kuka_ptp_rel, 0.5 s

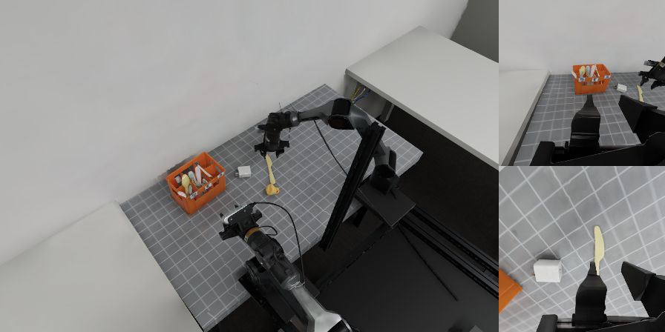R joints 34 128 -93 -6 57 67, 379 -74 61, 7 -5 -100, -52 -86 1, 46. L joints -4 10 -7 -2 24 1, 180 284 239, 92 -9 -38, -10 -99 0, 46. Camera -286 585 1197, 47 -39 -79, -63 -78 0

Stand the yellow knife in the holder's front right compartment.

R: PTP_REL {A1 -0.39, A2 4.77, A3 1.45, A4 -0.96, A5 -5.61, A6 0.64}
R: GRIP(46.6)
L: GRIP(46.7)
